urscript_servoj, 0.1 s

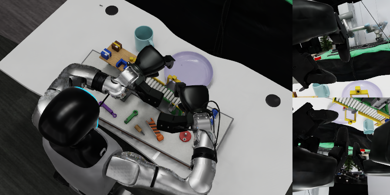R joints -39 -77 41 -6 -3 -18 -9, 316 -118 255, 20 46 -87, 52 70 49, 20, tips -9 70 130, -7 100 128, -48 45 62. L joints -68 26 -72 -8 35 66 -5, 385 -13 256, 53 -2 -85, -72 51 -46, 35, tips 5 -66 132, 5 -106 131, -40 -46 63. Camera -286 -384 1383, 42 27 -86, 55 -84 0
servoj([-0.6745, -1.3480, 0.7233, -0.1071, -0.0547, -0.3089, -0.1502]) # right
rq_move(205) # right
set_thumb([-0.009, 0.070, 0.130]) # right
set_index([-0.007, 0.100, 0.128]) # right
set_middle([-0.048, 0.045, 0.062]) # right
servoj([-1.1949, 0.4525, -1.2502, -0.1318, 0.6025, 1.1486, -0.0877]) # left
rq_move(165) # left
set_thumb([0.005, -0.066, 0.132]) # left
set_index([0.005, -0.106, 0.131]) # left
set_middle([-0.040, -0.046, 0.063]) # left

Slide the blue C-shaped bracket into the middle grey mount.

rq_move(191) # right
set_thumb([-0.009, 0.071, 0.130]) # right
servoj([-1.2887, 0.4510, -1.3800, -0.1117, 0.6253, 1.2986, -0.2328]) # left
rq_move(143) # left
